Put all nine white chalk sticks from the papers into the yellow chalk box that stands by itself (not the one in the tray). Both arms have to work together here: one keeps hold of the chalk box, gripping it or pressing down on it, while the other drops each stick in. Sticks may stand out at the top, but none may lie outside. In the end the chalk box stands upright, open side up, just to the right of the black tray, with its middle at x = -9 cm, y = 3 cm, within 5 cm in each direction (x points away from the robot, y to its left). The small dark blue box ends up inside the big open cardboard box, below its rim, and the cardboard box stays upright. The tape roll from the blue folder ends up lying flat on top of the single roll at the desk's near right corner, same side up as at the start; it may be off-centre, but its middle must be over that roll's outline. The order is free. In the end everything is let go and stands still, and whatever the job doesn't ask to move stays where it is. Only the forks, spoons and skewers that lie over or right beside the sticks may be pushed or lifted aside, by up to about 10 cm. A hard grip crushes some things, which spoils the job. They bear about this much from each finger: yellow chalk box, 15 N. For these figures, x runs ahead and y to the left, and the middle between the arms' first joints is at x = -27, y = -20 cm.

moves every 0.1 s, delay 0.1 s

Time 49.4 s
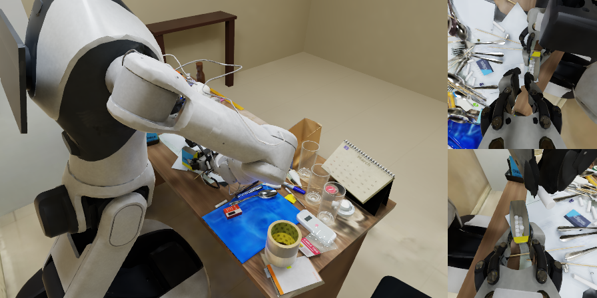C538 R468682470432538563568500573027e526601378 L470666477541587474447499415007e375603529

L495501493500504499494
L497504495
L497507497500502500494
L497508496
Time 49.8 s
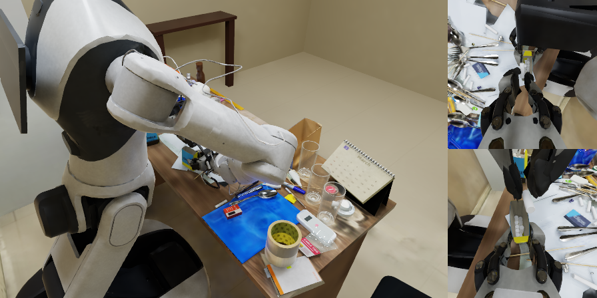C538 R468682470432538563568500573027e526601378 L468667475541587471443500418007e374603529

L498507497500501500494
L498507496499501499494
L498507496499502499494
L497506498
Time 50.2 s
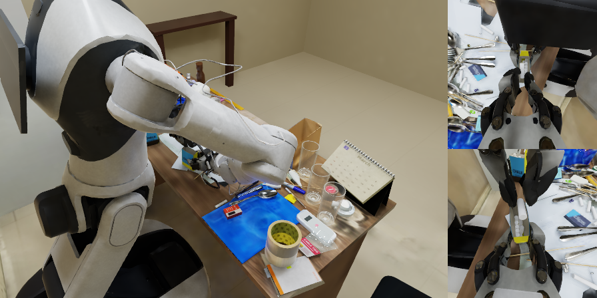C538 R468682470432538563568500573027e526601378 L467670473541586470441500419007e373603529

L499503500
L499502500
hold
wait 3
L500501501501500500514
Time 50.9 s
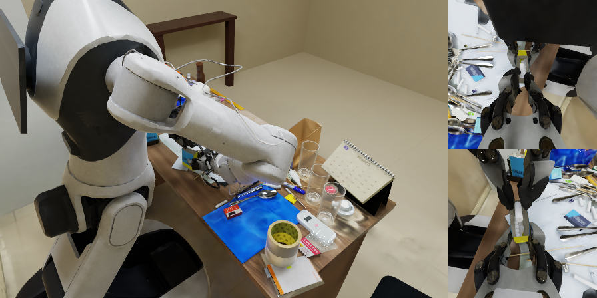C538 R468682470432538563568500573027e526601378 L466671473540586469440500420007e373603528

L500500500500500500511
L500500500500500500508
hold
hold
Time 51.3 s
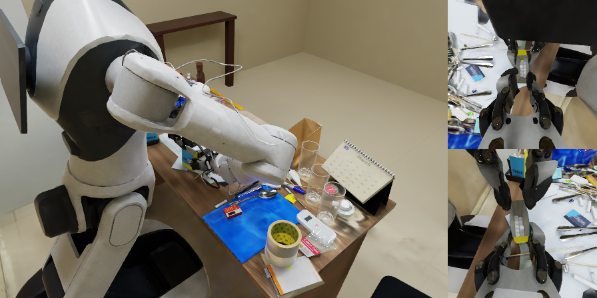C538 R468682470432538563568500573027e526601378 L466671473540586470440500420015e373603528

hold
L504494508502504502500
L508488517505507503500
L517488528508510503500
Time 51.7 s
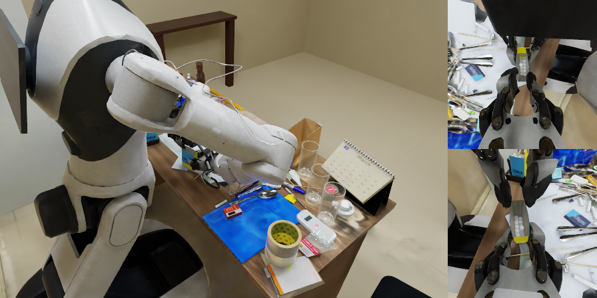C538 R468682470432538563568500573027e526601378 L466670475537588470437500422015e375603529

L519493532508512504500
L515496522505507502500
L514501522506507502500
L513507526507512504500
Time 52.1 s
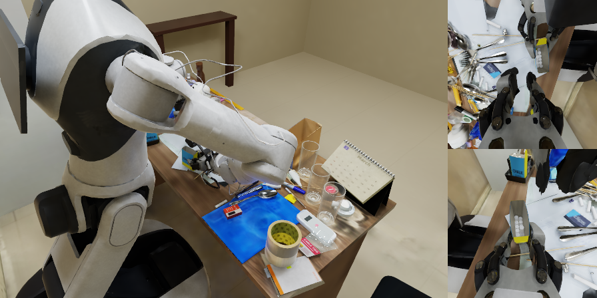C538 R468682470432538563568500573027e526601378 L471668485528592474427503432015e383601532

L517510533508511504500
L517512533507510504500
L514510527506508504500
L515511527506508504500
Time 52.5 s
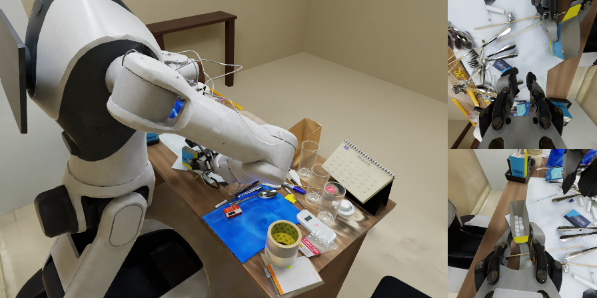C538 R468682470432538563568500573027e526601378 L477672497519596479417504445015e392601533

L515513528506509504500
L513511525505507503500
L513511524506508503500e523489504
L515513527507511504500e528486504
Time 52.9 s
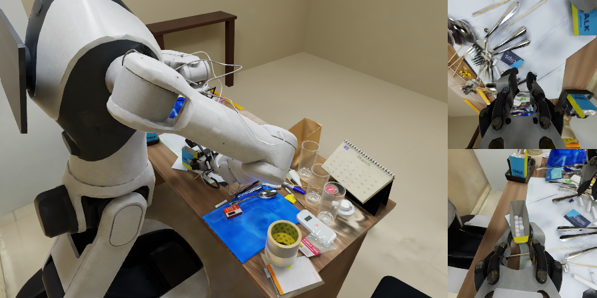C538 R468682470432538563568500573027e526601378 L482677508512598485410504456015e400600533

L512510525506509503500
L511509521505506503500
L510510518505506503500
L510508516504506502500e523481504
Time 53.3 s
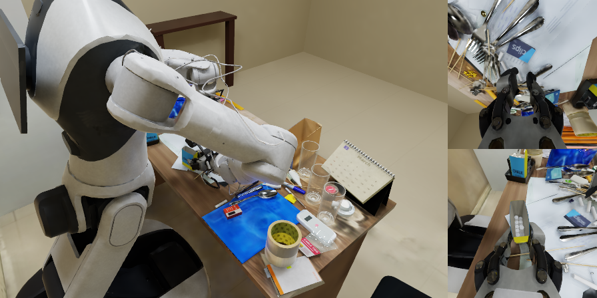C538 R468682470432538563568500573027e526601378 L486682518505600492406502467015e409596534

L507506515503505502500e521478506
L505503514504504502500
L505504509503503501500
L504505505502503501500
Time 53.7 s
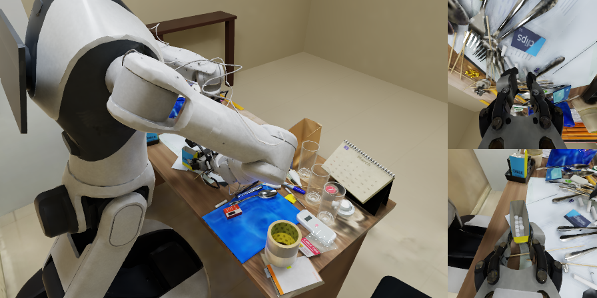C538 R468682470432538563568500573027e526601378 L489684523503600496404501473015e416591535

L503504506502503501500e513488501
L504503506502503501500e513487501
L504503507503503501500
L503503506502503501500
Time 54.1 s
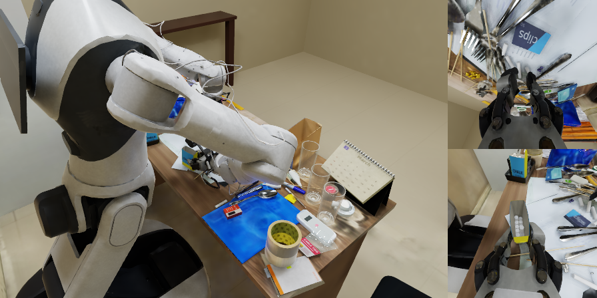C538 R468682470432538563568500573027e526601378 L490686525501600498403501477015e420587535

L502503504501503501500
L502501502e509489500
Le507490501
L502499501
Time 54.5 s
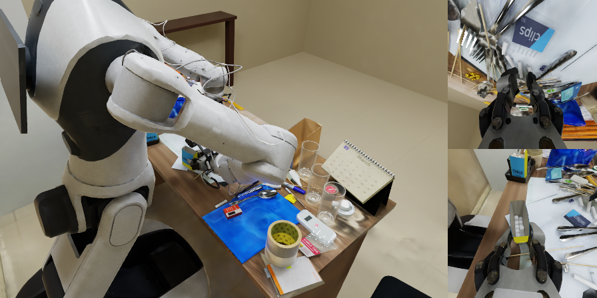C538 R468682470432538563568500573027e526601378 L490687527500600499402500480015e422586534

L501500500
hold
hold
hold
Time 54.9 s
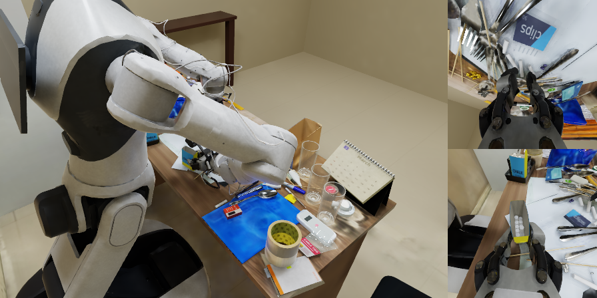C538 R468682470432538563568500573027e526601378 L491687527500600500402500480016e423585534

L502506495504499501500
L504513491508498502500
L503516490506499502500
L500514495503499501500e514497493
L499513500e512493496
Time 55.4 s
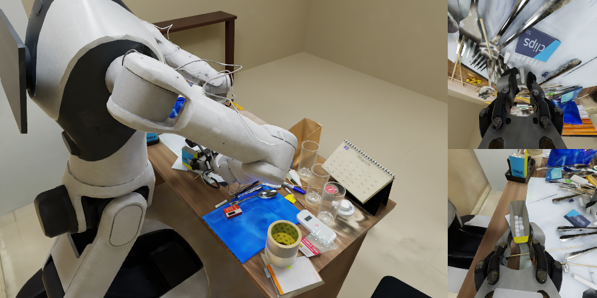C538 R468682470432538563568500573027e526601378 L492691524498600507403500478016e427587531

L500511503
L500506503501500500484
L499502501500500500484
L499501501500500500493
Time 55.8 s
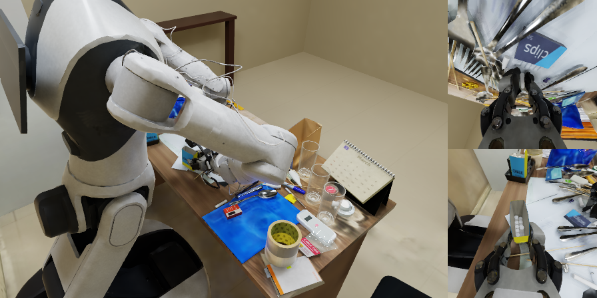C538 R468682470432538563568500573027e526601378 L492695524498600508403500477007e430586529

L499501501500500500494
L499501501500500500494
L499501501500500500494
L499497494
L498493486
L498479481498498499494e498483509
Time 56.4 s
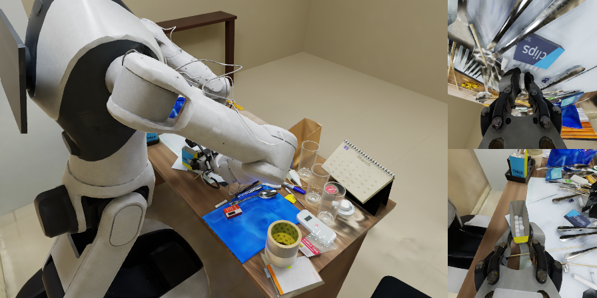C538 R468682470432538563568500573027e526601378 L491694522498600508403500477007e430585530

L498467482497496497494e493476515
L494463480495492495494
L488467470491488493494
L487468465489487492494
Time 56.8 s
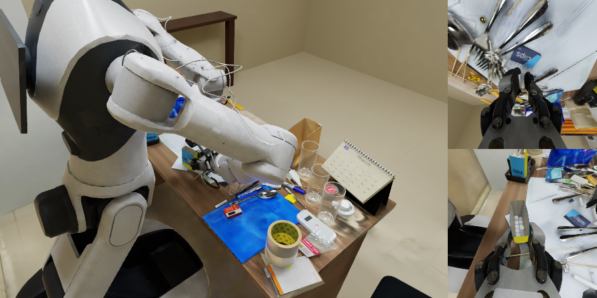C538 R468682470432538563568500573027e526601378 L489683513502600501406502467007e425579535

L487468465489487492494
L486467464489488493494
L485467464489488493494
L485469462489487493494
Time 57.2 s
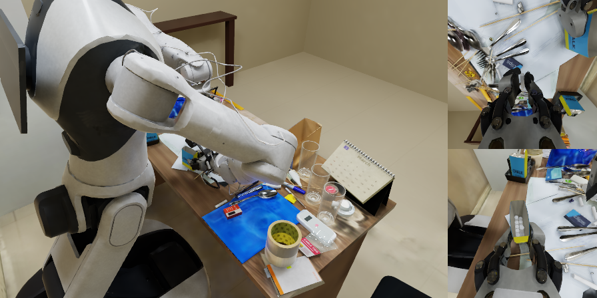C538 R468682470432538563568500573027e526601378 L483671499514598487415505448007e413576541

L483472460489487493494
L484479461489488493494e471512502
L486486464490488493494e472515500
L490493477493492496494
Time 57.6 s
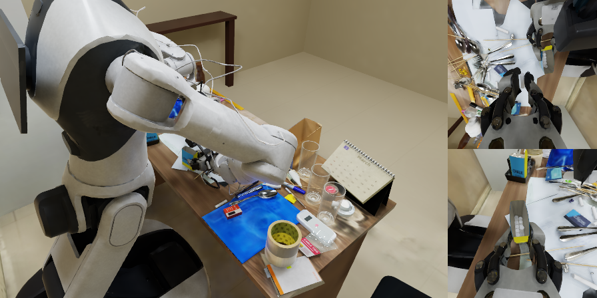C538 R468682470432538563568500573027e526601378 L477661484527593477427504432007e402577544

L491498480494494497494
L494501481494493496494
L491502479494494496494
L492502483496495497494
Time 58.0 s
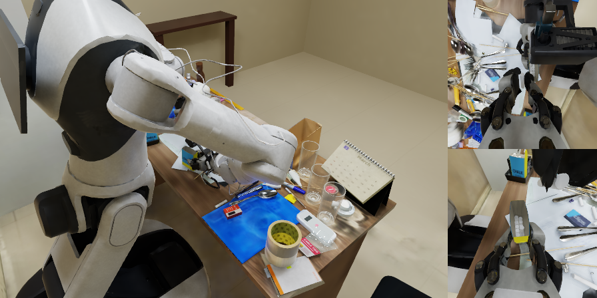C538 R468682470432538563568500573027e526601378 L474661475536589472435502424007e397581543

L494501489497497499494
L496503493
L498506496499499499494
L499507495
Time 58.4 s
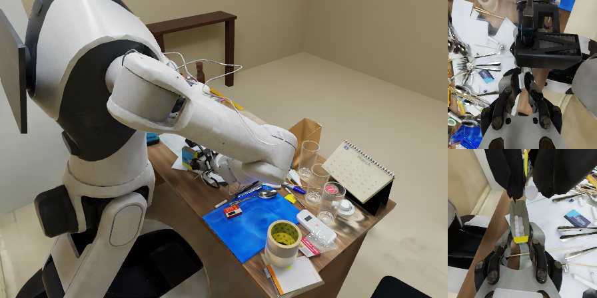C538 R468682470432538563568500573027e526601378 L472662471539587470438501421007e395583543

L498506496499499500494
L499505496
L499506496499499499494
L500506496
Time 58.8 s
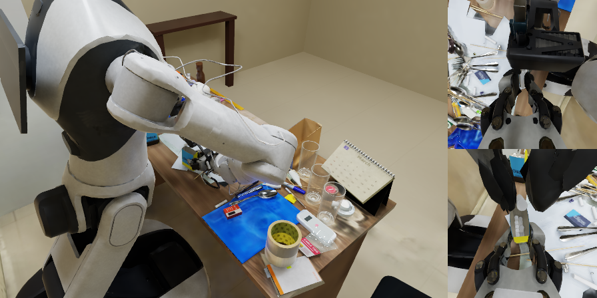C538 R468682470432538563568500573027e526601378 L471664470540587470439500421007e394584542

L499503498
hold
hold
hold
L501500500500500500514
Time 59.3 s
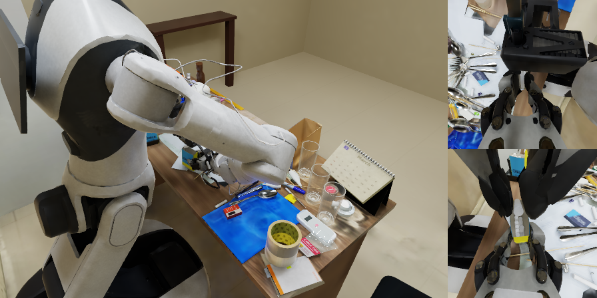C538 R468682470432538563568500573027e526601378 L471666469540587470440500420007e394585542

L501500500500500500511
L501500500500500500508
hold
hold
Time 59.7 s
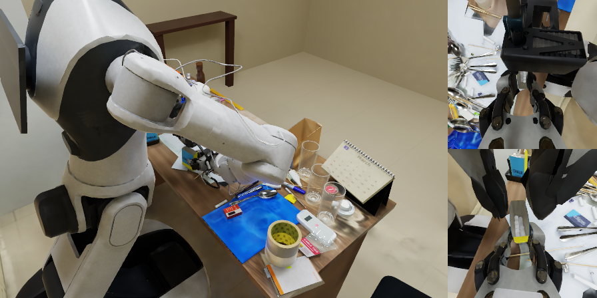C538 R468682470432538563568500573027e526601378 L471666469540586470440500420016e394585542

hold
L503493511503501503500
L505487522506503506500
L511489533509505507500
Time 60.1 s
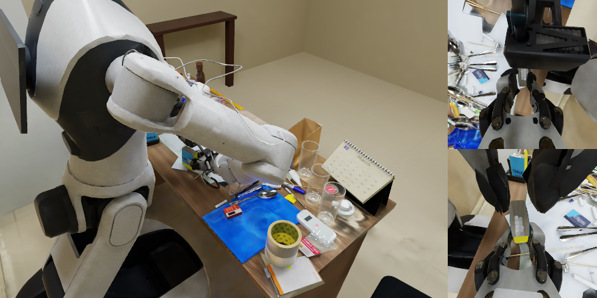C538 R468682470432538563568500573027e526601378 L471664471536589471438499421016e396584542

L511496537510505508500
L510500530508504506500
L509505528507503505500
L508511531508504507500
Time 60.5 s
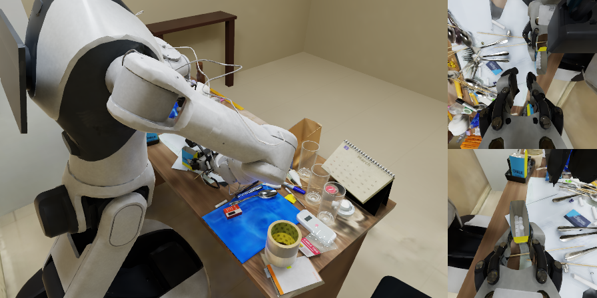C538 R468682470432538563568500573027e526601378 L474663484525595480433502426016e401580543

L508515535509504508500
L509516534508504507500e513505496
L508517534507503507500e512507495
L508518532507503507500
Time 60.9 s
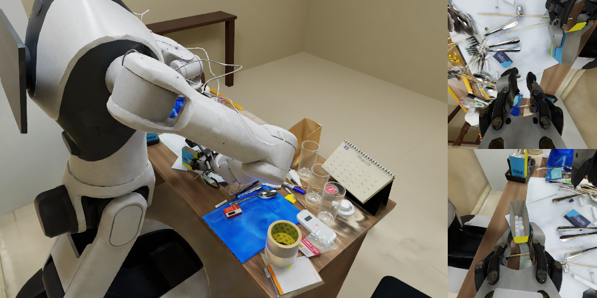C538 R468682470432538563568500573027e526601378 L477669497514599490428503431016e406579542

L505512520505502504500
L504512521505502504500
L505515527507504507500
L507518534509504508500
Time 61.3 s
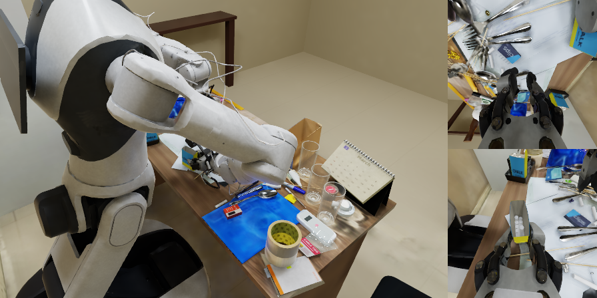C538 R468682470432538563568500573027e526601378 L479674507506600497425502434016e411581541

L505511521506502505500
L503511520505502504500
L504513522505503505500
L505514524506502505500
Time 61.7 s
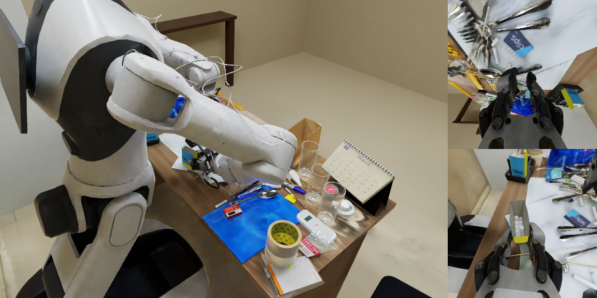C538 R468682470432538563568500573027e526601378 L481679517498600505422502437016e418582538

L504511519505502504500
L502507513503502503500
L501506511503501503500
L501506510503501503500
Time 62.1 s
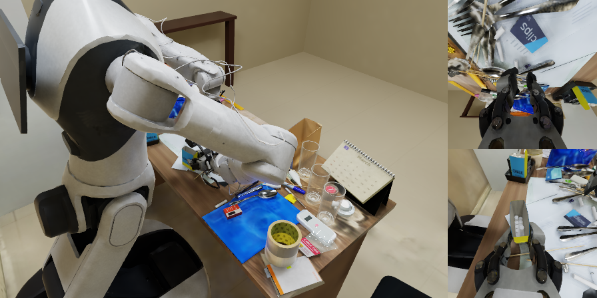C538 R468682470432538563568500573027e526601378 L483683524493599511420501440016e422583535

L501506509503501503500
L501505507502501502500
L500505506502501502500
L500505506502501502500e508497497
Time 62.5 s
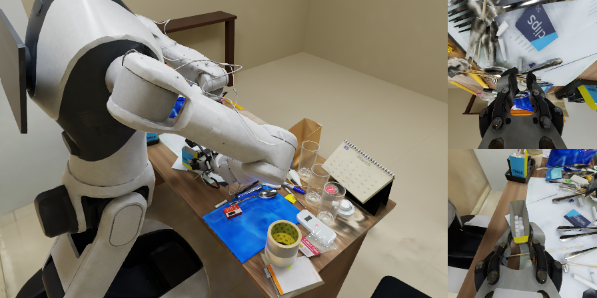C538 R468682470432538563568500573027e526601378 L484685527490598514420501441016e425584534

L500505506502501502500e508497497
L501503506
L500502503
hold
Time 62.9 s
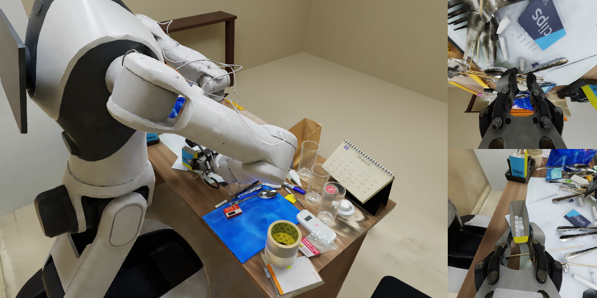C538 R468682470432538563568500573027e526601378 L484686529488598516419500441016e427583533

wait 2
L502507496
L505514492
L504516492
L501514496
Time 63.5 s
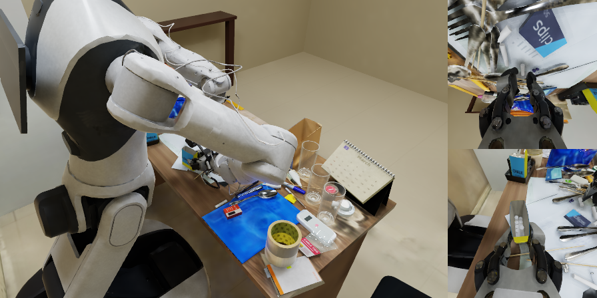C538 R468682470432538563568500573027e526601378 L485690527489598516419500442016e429585531

L500513499
L499513500
L499508500500500501484
L499503500500500501484
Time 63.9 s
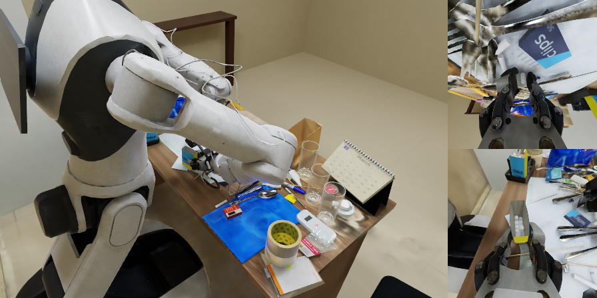C538 R468682470432538563568500573027e526601378 L486694526488598516419500442012e431588528

L500500500500500500492
L499500500500500500494
L499500500500500500494
L499500501500500500494
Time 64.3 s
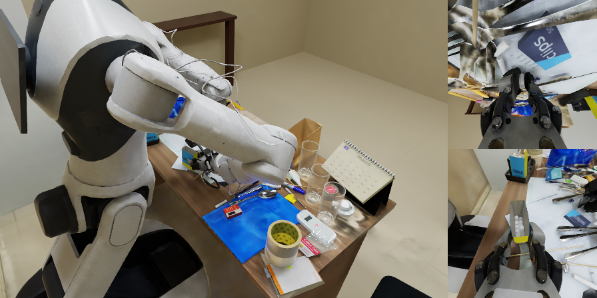C538 R468682470432538563568500573027e526601378 L486695526488598516419500442007e431588528

L499488499
L499475497
L498466482495497495494
L494464468490495490494
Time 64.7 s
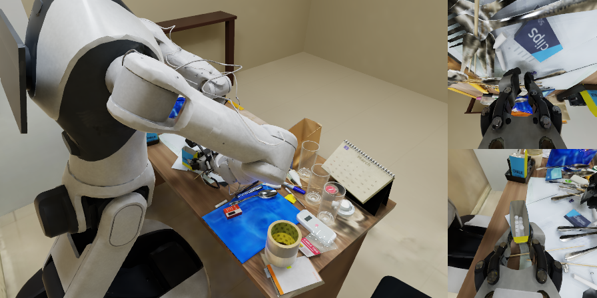C538 R468682470432538563568500573027e526601378 L485690526487598516419499442007e430586530

L490465460488495488494
L489466457488494487494
L489467455488494488494
L488467455488495488494
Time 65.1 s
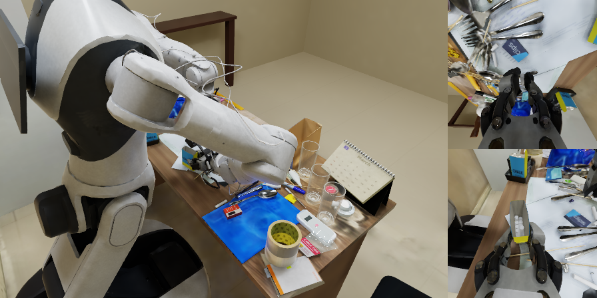C538 R468682470432538563568500573027e526601378 L481677511502600501425502434007e417580539

L489473460490496490494e470502507
L489479465491496492494e475505504
L490481468492496493494
L490484468492496492494
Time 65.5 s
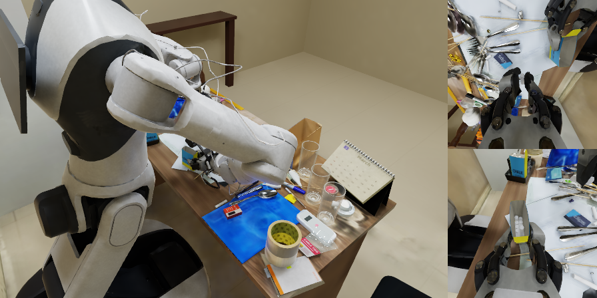C538 R468682470432538563568500573027e526601378 L477666493518597486431503428007e404580543

L491487465491496491494
L490492469491497493494
L491497473492497494494
L493500477494497494494
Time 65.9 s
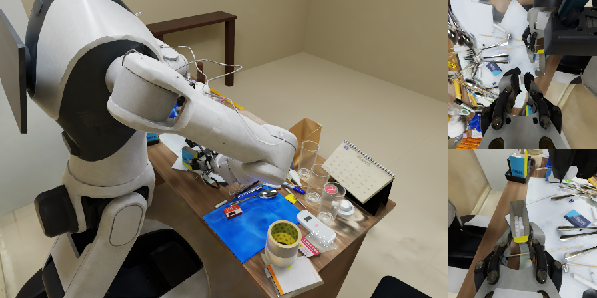C538 R468682470432538563568500573027e526601378 L474661480530592476436502423007e397582543

L492502479495497495494
L493502482495498496494e488511496
L494502488497499498494e491509497
L496504492498499499494
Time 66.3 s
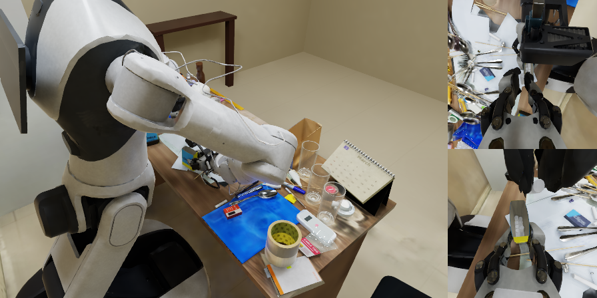C538 R468682470432538563568500573027e526601378 L472662473537588472439501421007e393585542

L499505495
L498507495499500499494
L499506496
L498507496499499500494
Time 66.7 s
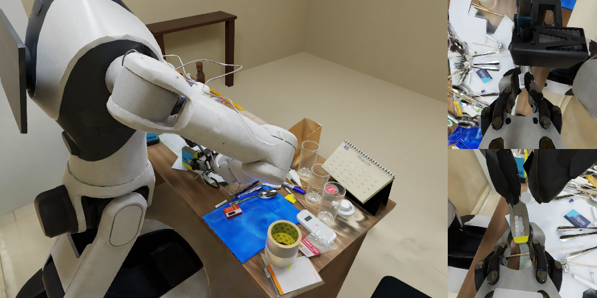C538 R468682470432538563568500573027e526601378 L471664471539587471439501421007e392587541

L500506496
L499506496499500499494
L500503497
L499502499
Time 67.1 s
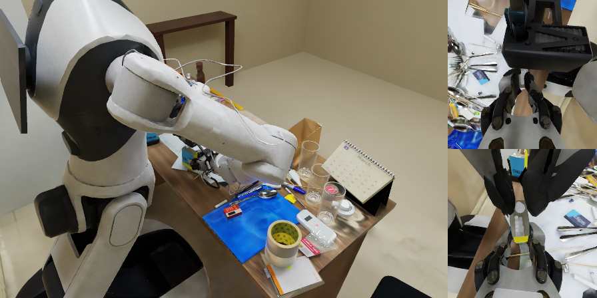C538 R468682470432538563568500573027e526601378 L471666470540587470440500420007e391588541

hold
hold
L500500501500500500514
L500500500500500500511
L500500500500500500508
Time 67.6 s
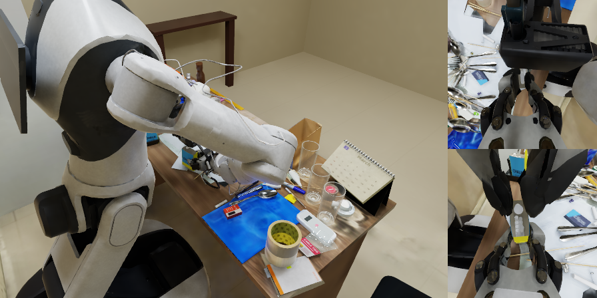C538 R468682470432538563568500573027e526601378 L471666469540586470440500420012e391588541

hold
hold
hold
L504494509501503501500
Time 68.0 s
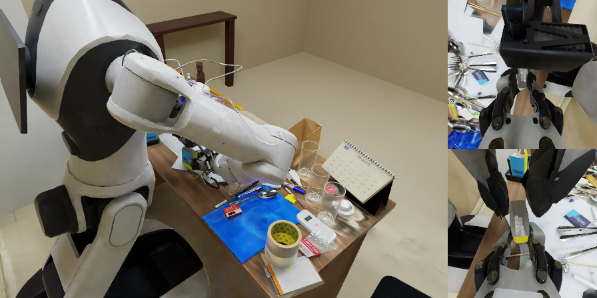C538 R468682470432538563568500573027e526601378 L471666469540586470440500420015e391588541

L507488517502505502500
L515489530505507502500
L517494535506509503500
L515497528505506502500
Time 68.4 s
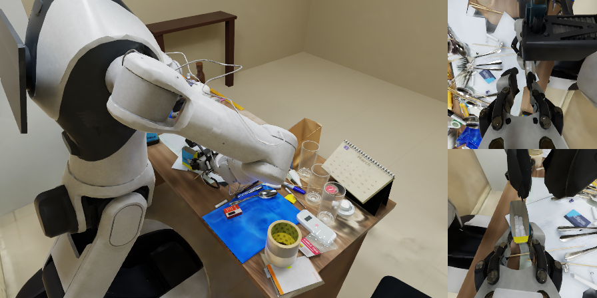C538 R468682470432538563568500573027e526601378 L473664477533589469432500426015e393584542

L514503526504506501500
L513509528504509502500
L514510530504507503500
L515511529504506502500e511504498
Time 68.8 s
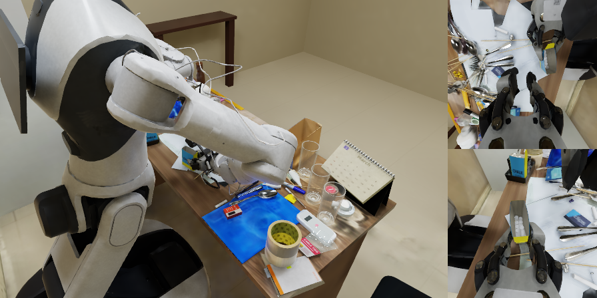C538 R468682470432538563568500573027e526601378 L478666488527592471424502435015e397582543

L515514529504507502500e511506497
L513514527503505502500
L513514527503506502500
L514514529504508503500
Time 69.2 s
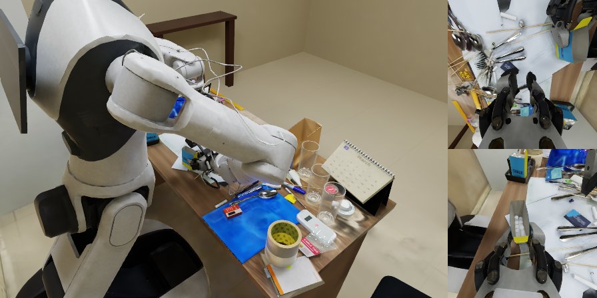C538 R468682470432538563568500573027e526601378 L483671499521594473418502442015e401583542

L514514527504507503500
L514514527504507502500
L514515529504507503500
L513514528504506503500
